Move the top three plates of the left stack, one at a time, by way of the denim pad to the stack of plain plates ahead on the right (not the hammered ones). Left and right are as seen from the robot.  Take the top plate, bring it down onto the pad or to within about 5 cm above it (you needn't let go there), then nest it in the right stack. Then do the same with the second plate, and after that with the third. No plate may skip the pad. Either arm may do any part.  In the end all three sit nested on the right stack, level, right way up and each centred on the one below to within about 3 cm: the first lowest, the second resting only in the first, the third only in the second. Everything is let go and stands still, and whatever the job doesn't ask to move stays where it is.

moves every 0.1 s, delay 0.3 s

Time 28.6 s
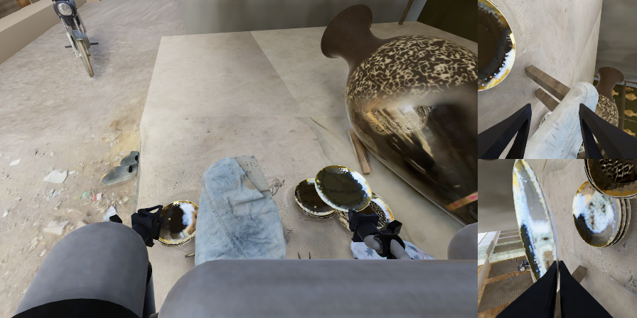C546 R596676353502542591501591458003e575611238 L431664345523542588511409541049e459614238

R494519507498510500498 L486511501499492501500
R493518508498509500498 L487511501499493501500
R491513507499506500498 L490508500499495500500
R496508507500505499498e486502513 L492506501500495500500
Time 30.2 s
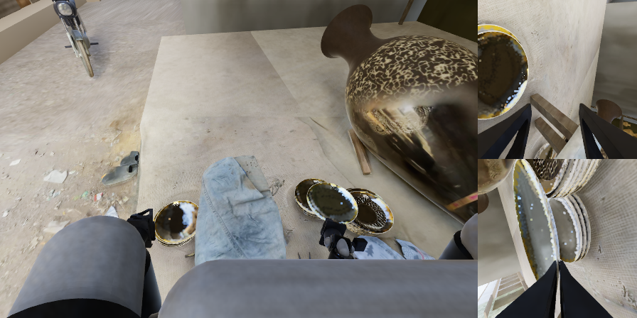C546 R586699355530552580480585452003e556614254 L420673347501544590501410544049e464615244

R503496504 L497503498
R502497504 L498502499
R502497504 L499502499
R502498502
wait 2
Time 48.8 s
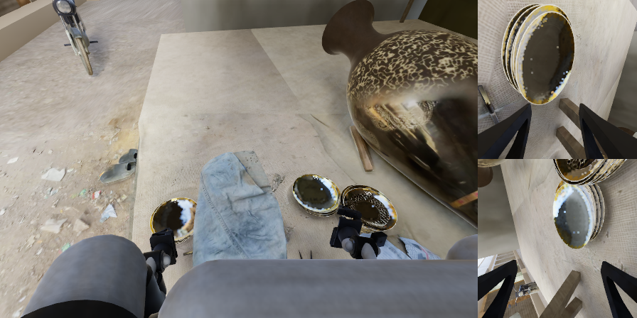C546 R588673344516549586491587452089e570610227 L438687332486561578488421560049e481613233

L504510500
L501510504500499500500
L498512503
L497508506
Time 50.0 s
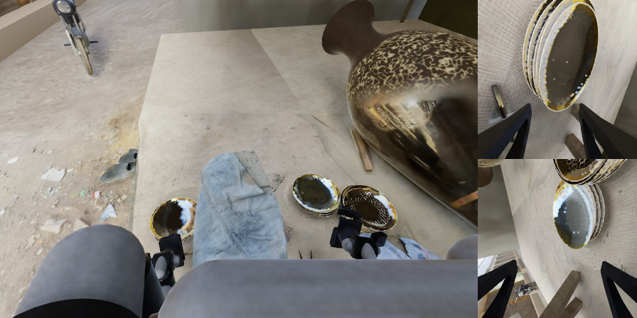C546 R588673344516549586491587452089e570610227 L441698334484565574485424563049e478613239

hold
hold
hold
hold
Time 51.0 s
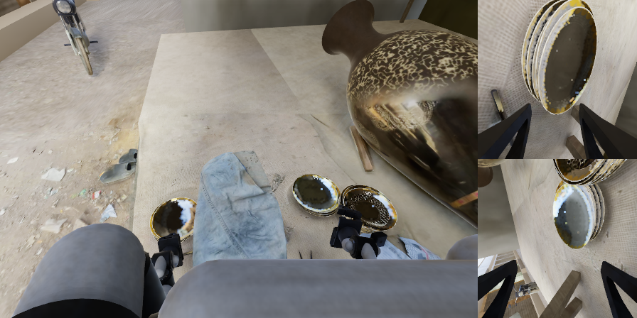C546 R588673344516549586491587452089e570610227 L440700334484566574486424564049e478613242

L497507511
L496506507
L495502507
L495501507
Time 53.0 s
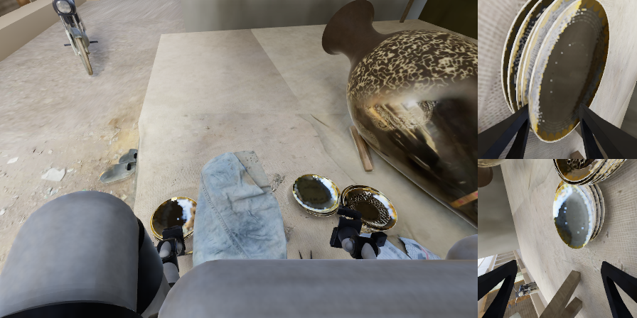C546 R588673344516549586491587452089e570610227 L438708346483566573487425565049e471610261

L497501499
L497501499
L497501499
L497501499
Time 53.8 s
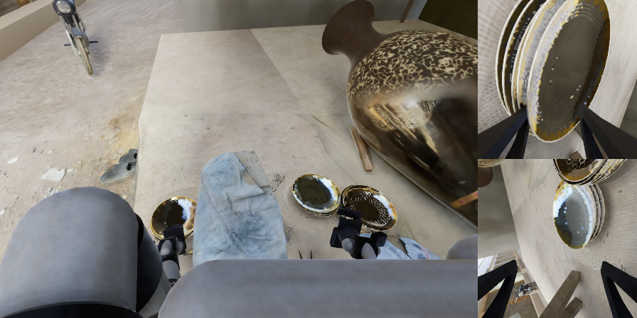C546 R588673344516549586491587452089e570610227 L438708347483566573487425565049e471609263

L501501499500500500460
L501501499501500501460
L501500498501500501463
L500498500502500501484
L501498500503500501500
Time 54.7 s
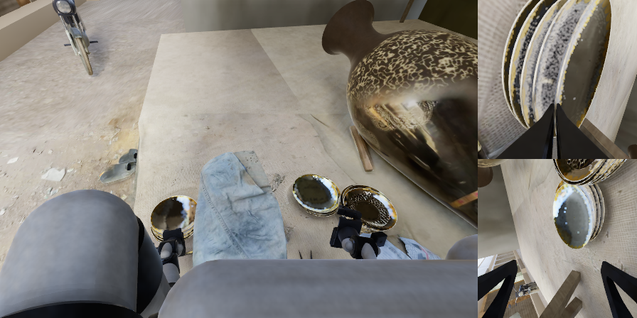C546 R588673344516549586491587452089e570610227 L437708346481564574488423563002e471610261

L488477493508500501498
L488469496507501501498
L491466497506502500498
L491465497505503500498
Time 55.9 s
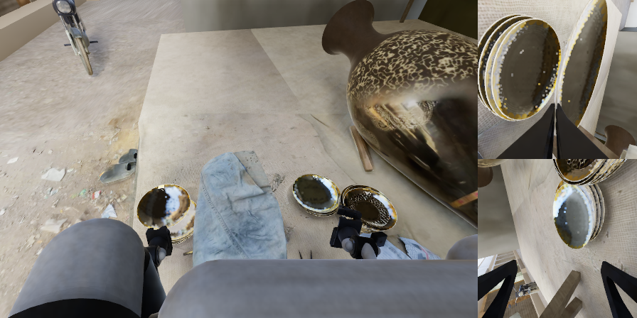C546 R588673344516549586491587452089e570610227 L431687342485551584491414551001e476613242

hold
hold
hold
hold
R499490501501492500464 L496486501501505501498
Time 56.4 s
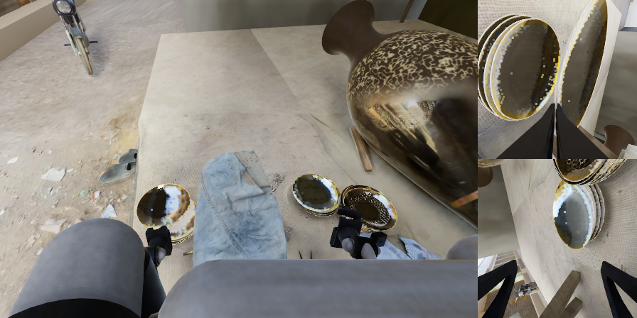C546 R588673344516549586491587452089e570610227 L431687342485551585491414550001e476613242

R499479503503484500464 L493473501503509502498
R503477502503483499476 L488464501504511503498
R502483500502486499500 L489466499504511502498
R497486499501487500500 L491469499503512502498
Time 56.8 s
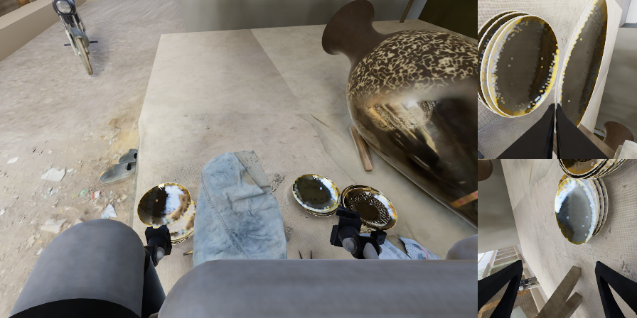C546 R587668345506547588496588453056e573609226 L430681343490549586494413549001e474613240

R498485499501487500500e529487498 L490468499503511502498
R501484500502488500500e531486500 L490466500504511502498
R500483501503487500500 L491465501504512502498
R499479501503484500500 L493461500504514502498e479496502
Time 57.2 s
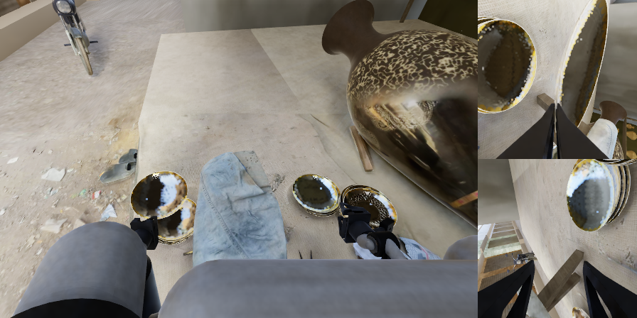C546 R587662345492545589504589455051e582606225 L427669343501545589502411545001e468612237

R498475502503482500500 L494453502505517502498e476494505
R495473503503481500500 L505456503505518501498
R491475502503481500500 L517463502504518502498
R486481499502483500500 L528479499501516502498
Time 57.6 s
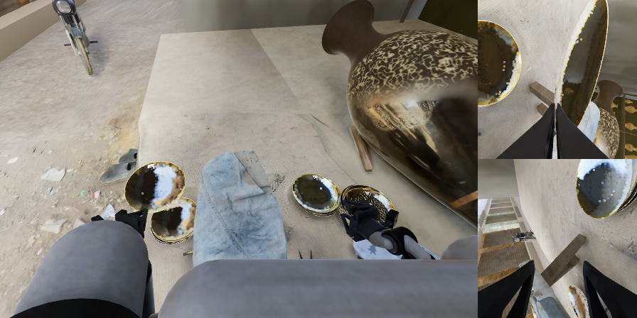C546 R586655344474543587512590459051e592600226 L424654342518540590511409539001e460610235

R485485498502485500500 L534490497499513501498
R484488497501487500500 L534497496498512501498
R478490496501489499500e503499505 L537499495499511500498
R470493494500489498500e500502503 L536502495498510501498
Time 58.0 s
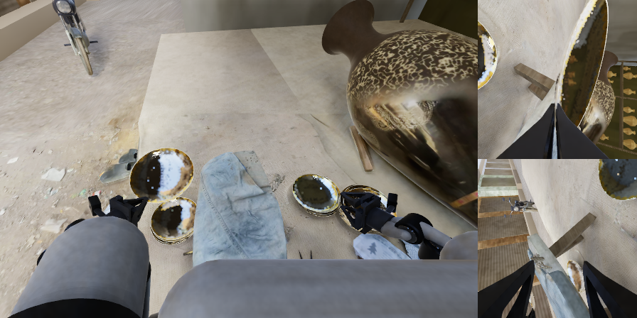C546 R581646344453539579521592467051e600595229 L431641342537537585522407531001e454609236

R463494492500488498500 L539503495498510501498e496499490
R478497496500492499500 L525503497499506500498e492497490
R479498496500493498500 L522503497499506501498
R472499493500492497500 L526503497498507502498
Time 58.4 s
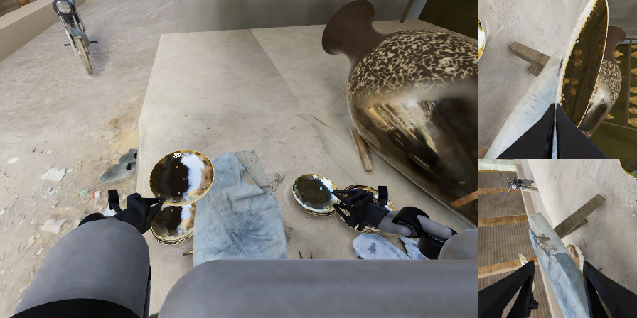C546 R572642343441539571527592472051e602593231 L445640341549540578528409529001e454609234

R462499490500490497500 L539501497498510501498
R476500495500494497500 L525502497499506501498e491497494
R477499496500494497500e507495508 L524503496499506501498e486495493
R471499494500492497500e508494510 L529503496499507501498
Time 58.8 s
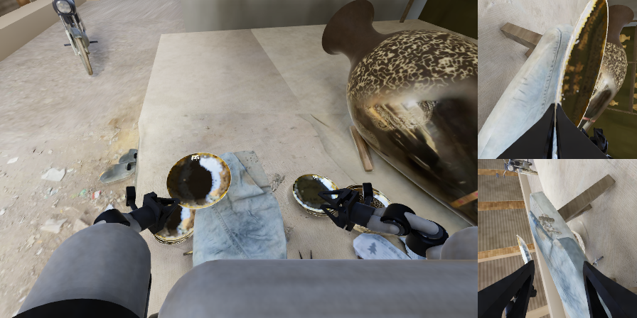C546 R560640340434540564531592475051e603593232 L457640340557542571533409527001e452608232

R464498492500490496500 L538501496499510501498
R480499497501494496500 L524502499499506501498e488495500
R478499499501495498500 L523504500499506502498e483493503
R474502500501495498500e504496516 L528505500499507502498
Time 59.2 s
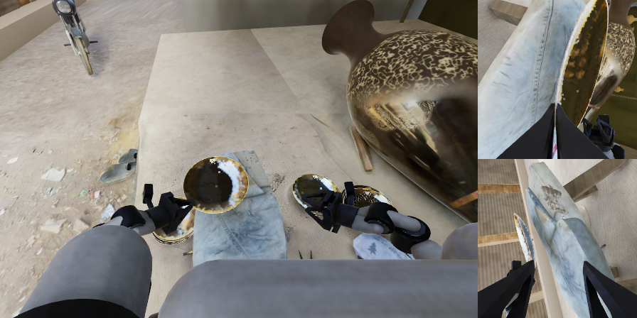C546 R548640337429542556536591478051e604593235 L469640338563544564537410525001e449606231

R469501499500494498500e504496519 L533503500499508501498
R487500502501496497500 L517503501499504501498e486494506
R495501508 L511505503499502501498e482492507
R493506506e501498512 L512507503499503500498
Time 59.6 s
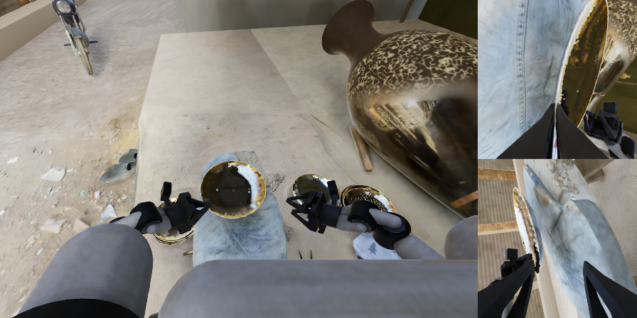C546 R536640334425544549540590481051e604593239 L480641336569546555541412523001e445605232

R490507505e502497513 L516507503499503499498
R495507506 L511508503e489494509
R500505507501500498500 L508507503500501500498e485492508
R497505505 L502505501
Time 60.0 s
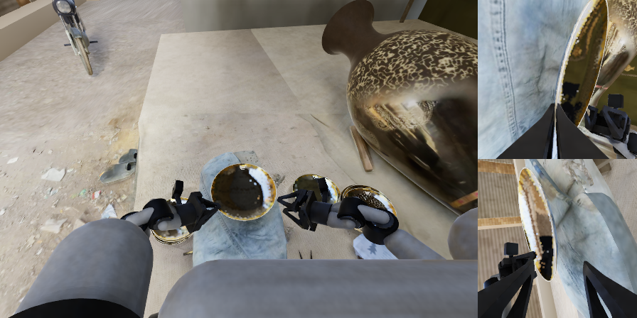C546 R531640336424544548541590483051e604592243 L487643337571548551543413522001e441603235

R495505504e502496511 L498503503
R495507505e503495512 L499502502e487492504
R498506506 L499502502e483489505
R501506507 L498502501
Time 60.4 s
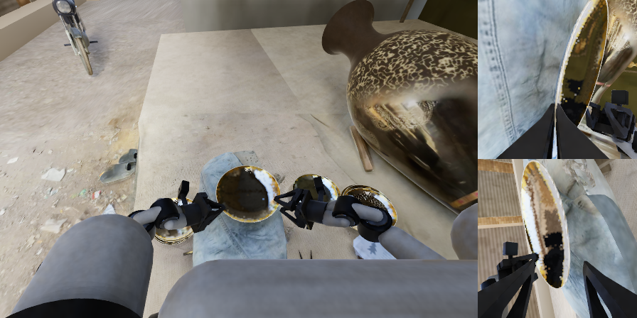C546 R529641337424545548542589484051e604591246 L489645337572549549545413521001e437601237

R499504504 L499502502
R499503502e501498505 L501501501
R501503502e503497504
R502503501 L499502500
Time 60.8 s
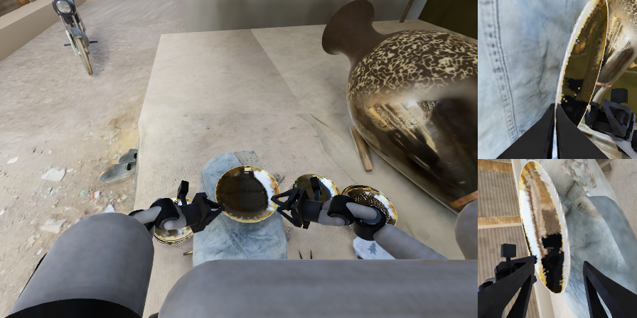C546 R527642338425545548543589484051e604590249 L489645337572549549545413522001e434598238

R504504501
R504504501
R502503500
R501502501
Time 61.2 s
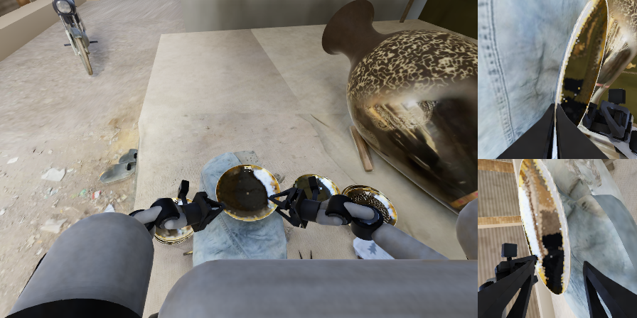C546 R526642339424545548542589484051e604590250 L489645338572548550544413521001e434598238

hold
hold
hold
hold
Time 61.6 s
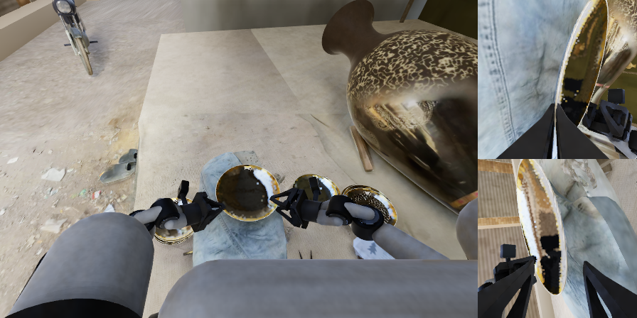C546 R527643339425545548543589484051e605590250 L489645338572548550544413521001e434598238

R500502500500500500460
R500505500500500500460
R500504500500500500462
R499503499500499500482e502498503
R497500500e502498503
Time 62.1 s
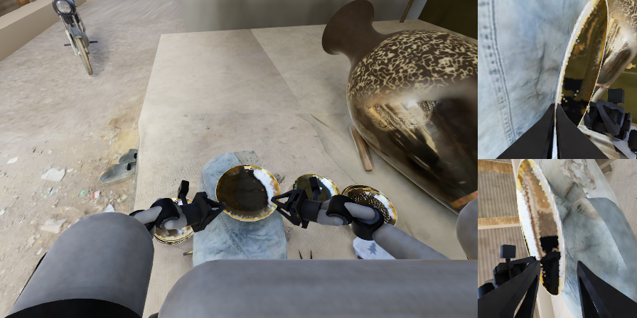C546 R527643339425545548543589483028e605590250 L489645338572548550544413521001e434598238

R497498499
R498498499
R498499499
hold
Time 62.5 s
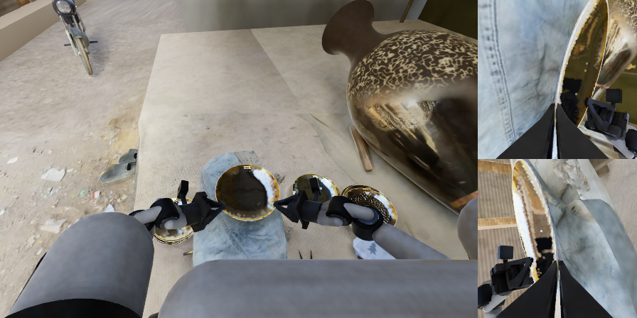C546 R528645339425546548543589483002e605589251 L489645338572548550544413522001e434598238

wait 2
L500501499500500500540
L500501499500500500540
L494497496500500500540e485489499
L488492492500500500520e478482496
R513494503501500500498e513484505 L479493489499499501507
R527489504502499500498e521474506 L476494488499498501500
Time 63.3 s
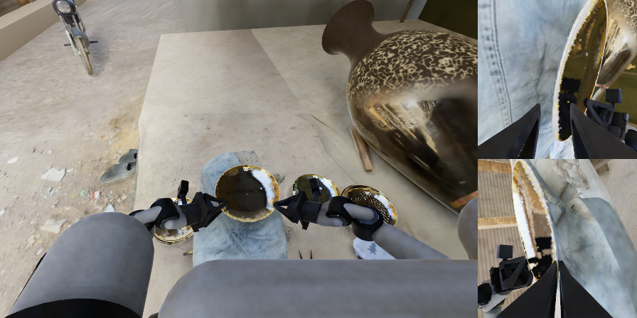C546 R528645339425546548543589483002e605589251 L489644338572548550543412521036e433597238

R539489507503502499498 L476499492500495500500
R540491508503505500498 L478503496500493499500e489488489
R534495503501505502498 L478506498499492498500e489489492
R534503501499508502498 L477505501499492499500
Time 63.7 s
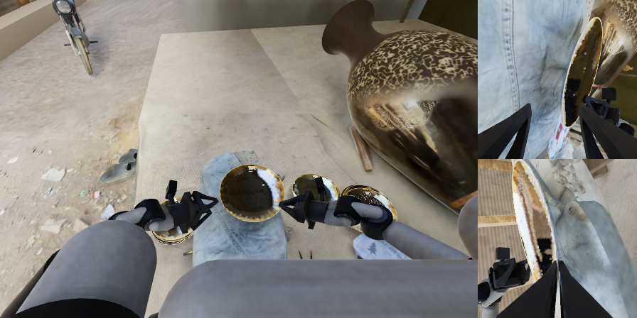C546 R534643339425545548543589485002e610583252 L481640335571548552543412522049e426591235

R537505504500512502498 L476506504500491499500
R537505505500513502498 L477508503500491499500
R535505503500513502498 L475508504500491498500
R535505503500513502498 L475507504500490498500
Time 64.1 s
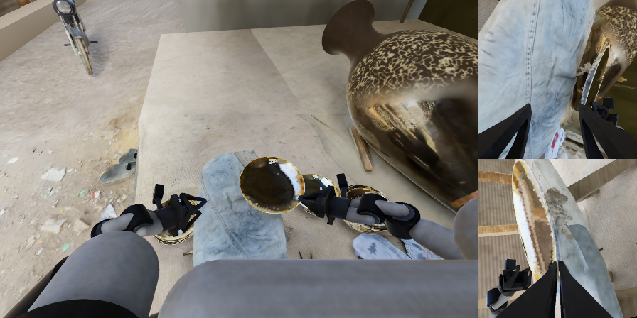C546 R549640343429542556540590484002e615576250 L473640335567546559538411526049e424588231

R535505504500512502498 L475507504499490499500
R535505504500512502498 L477507503499490498500
R538506505501514502498e501502488 L475509503500490499500
R539507505500514502498e499506486 L475509503500490499500
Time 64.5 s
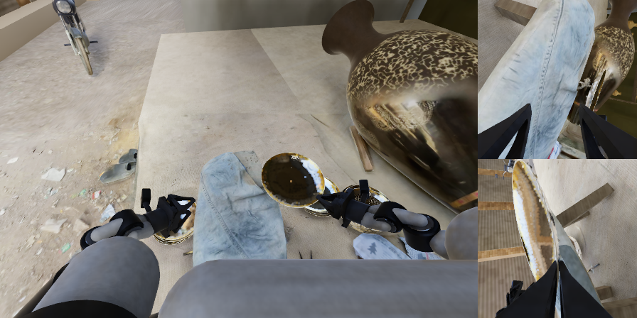C546 R563642344439540568534591477002e618572246 L464642337560544566533410530049e425589228

R538511503499515502498 L475510503500490499500
R536516501499515502498 L474510504500489499500
R531511503500512501498e491520483 L478509503500491499500e513512495
R529513506500515501498e483531481 L477510503500490499500e517514495
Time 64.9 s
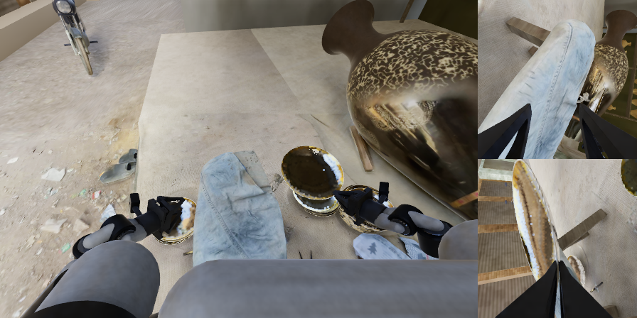C546 R576642348450536579527593474002e619572242 L456644338553543573527410533049e427591226

R527518506499518502498 L474513503499488499500
R521529503497520502498 L471515504499486500500
R519533504496520501498e468540490 L470516505499485501500
R508532508497519502498e459546493 L472517504498486501500
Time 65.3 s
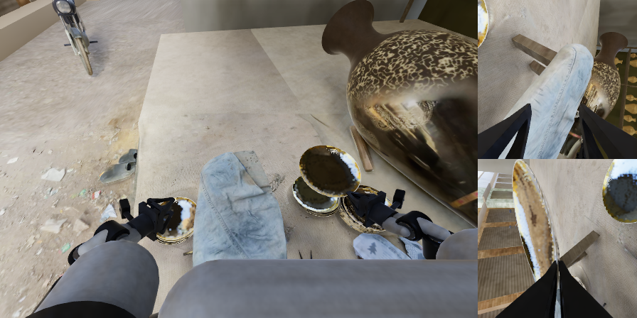C546 R589645350466535587519593470002e615579237 L448647340544540580520409535049e431594224

R502532510498520502498 L474518503498487501500e518514501
R494534508497518502498 L478518502498488501500e519515502
R490534507496516502498 L479518501498488501500
R493525506496512501498e465525507 L482514501498490501500
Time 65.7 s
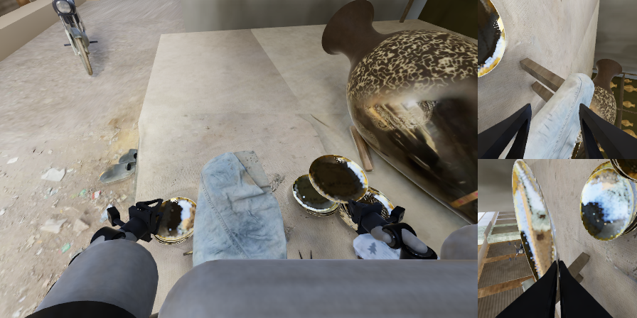C546 R595661351493540591507592461002e602594235 L437652342527541587512409539049e436598224

R492523506497512501498e465523508 L485513501498491501500
R492524506498512502498 L488515500498492501500
R488526503497510502498 L488516499497493501500
R492518503498508501498 L490512500498494501500
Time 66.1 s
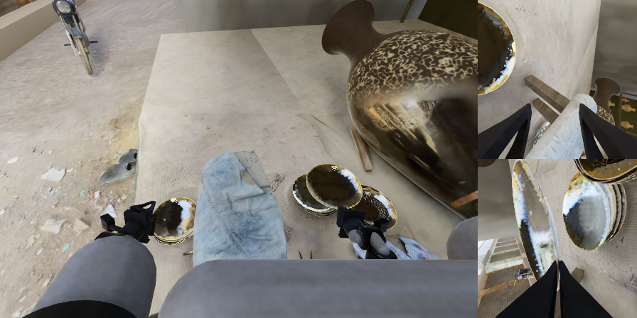C546 R592671353507544589499590456002e591602238 L431656343516541590507409541049e441601225

R496512505499507501498 L492510500498495501500
R496509506499505500498 L493510499498496500500
R496508504499504500498 L493510499498496500500
R496508502499504500498 L493508499498496501500e507505503
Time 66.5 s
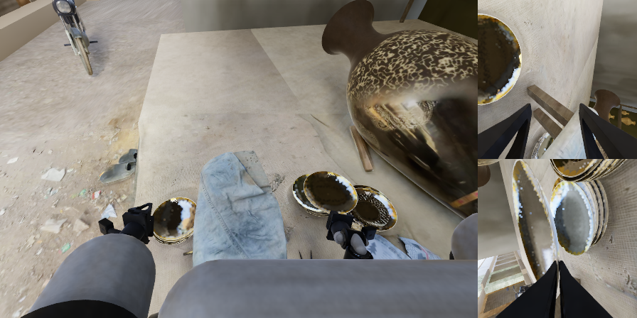C546 R588681353517549586490587452002e582607241 L427660343508542590503409542049e443603226

R497508502500504500498 L495508499498497501500
R496507503500503500498 L495508498498497501500
R496507503499503500498 L493508498498497501500
R497506503 L494507499498497501500
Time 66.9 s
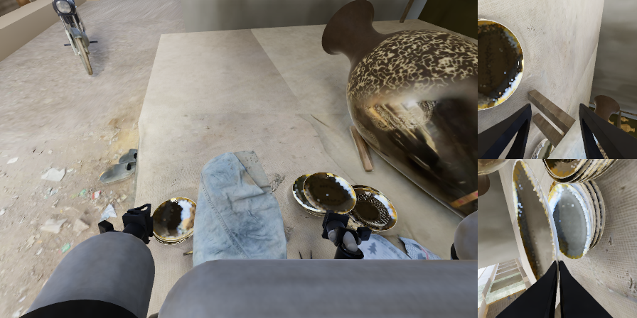C546 R587684354522550584487587452002e578608244 L426661344504543590501410543049e445604226

R498504503 L495506499
R499501502 L497505498
L497506497
L498506497
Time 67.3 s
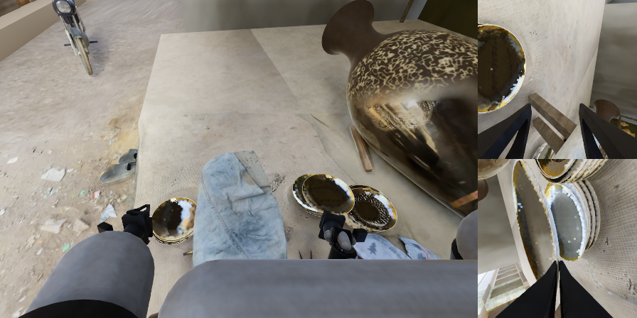C546 R586686354524551583485586452002e576609246 L424662344501543590500410543049e446604227

L498506497
L499504499
L499503499
L500502499
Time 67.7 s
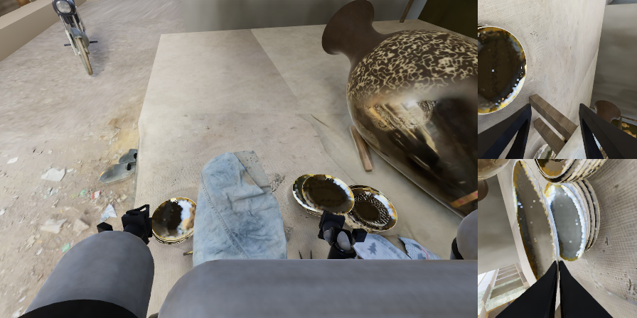C546 R586686354524551583485586452002e576609247 L424663344500544590500410544049e446604227

hold
hold
hold
hold
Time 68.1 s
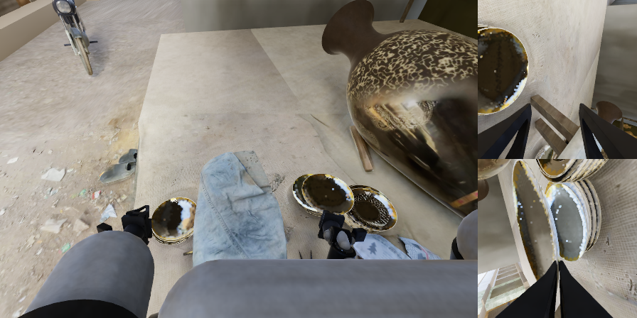C546 R585686355524550583485586452002e576609247 L423664343500544590500410544049e447604227

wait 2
B499496506
B499491511
B498486515
B498483516
B498481517
B497481517
B497481517
B497481517
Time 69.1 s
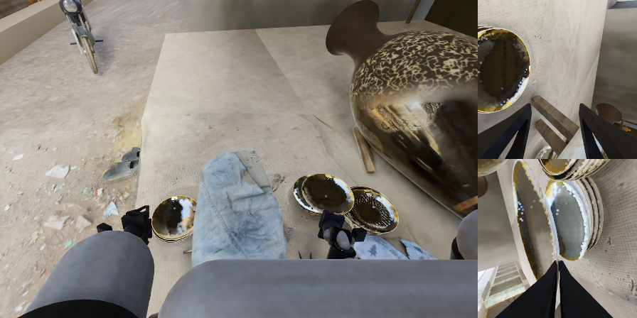C547 R585687357525550583485586452002e574610249 L422665345500544590500410544049e445605229

B497481517
B498481517
B498481517
B498481517
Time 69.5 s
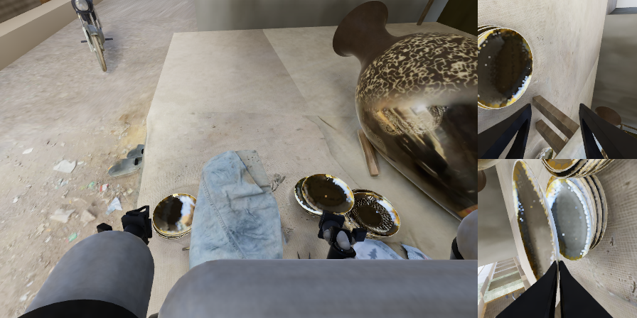C546 R582684354525550583485586452002e572606246 L420661343500544590500410544049e443602227

B498481517
B498481517
B499481517
B499481517
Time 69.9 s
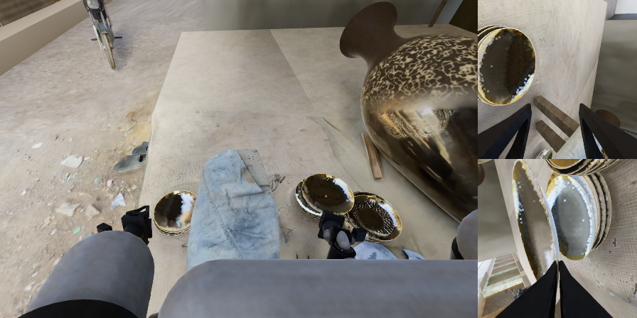C546 R590683354523550583486586452002e582606246 L428661340498544590500410544049e453601224

B499481517
B499481517
B499481517
B499480517
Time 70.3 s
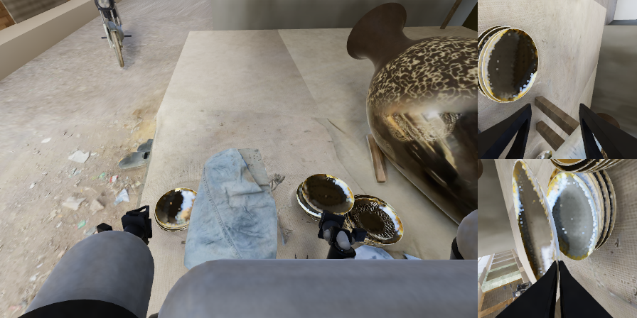C547 R581689353524550583485586452002e572612246 L419667341500544590500410544049e442607225

B499480517
B499480517
B499481517
B499481517
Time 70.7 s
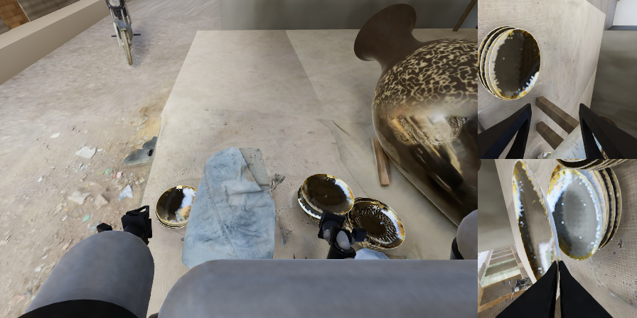C546 R588688355524550583485586452002e579611247 L426666343499544590500410544049e449606227

B499481517
B499481517
B499480517
B499480517
